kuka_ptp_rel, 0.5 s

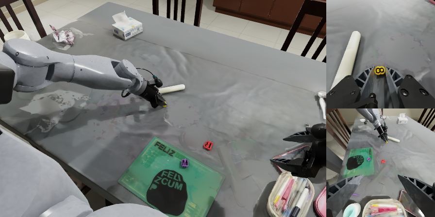R joints 143 14 -148 -70 39 -1 81, 417 -359 229, 17 68 -71, 97 -25 0, 82. L joints 23 -66 17 -48 -76 14 -17, 590 81 12, 45 -46 -77, -72 -69 0, 23. Camera 26 -221 714, 58 31 -76, 48 -88 0

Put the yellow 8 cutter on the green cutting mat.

R: GRIP(82.6)
L: PTP_REL {A1 -4.93, A2 8.74, A3 -1.76, A4 -17.75, A5 -1.41, A6 6.12, A7 7.29}
L: GRIP(0.0)
